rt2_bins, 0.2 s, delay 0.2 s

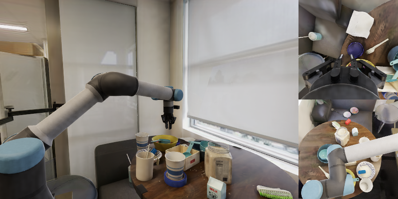R 765 349 116, 0 0 -100, 26 -97 0, 25. Camera 161 -549 409, 44 89 -8, 90 -44 -1

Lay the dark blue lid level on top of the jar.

0 127 128 128 128 128 128 181
